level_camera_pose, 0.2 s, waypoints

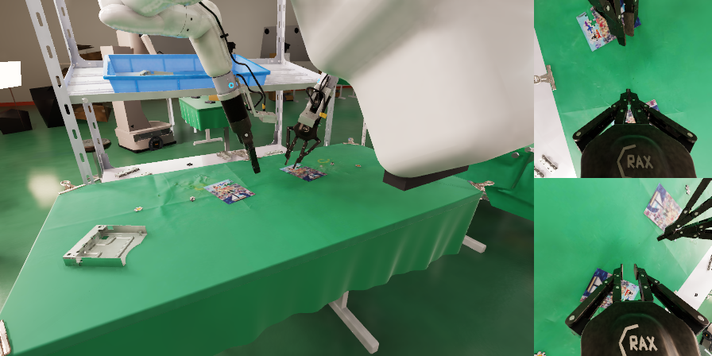R 81 323 856, -39 90 -20, -89 -32 32, 25. L -32 330 817, 29 95 15, 29 6 -96, 0. Camera 381, 0 40 92, 100 0 0
R520581464461590480411468532025 L492582454529595515529506404000

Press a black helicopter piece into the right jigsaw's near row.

R526581470466592483409472530026 L499583456536592518521511403000
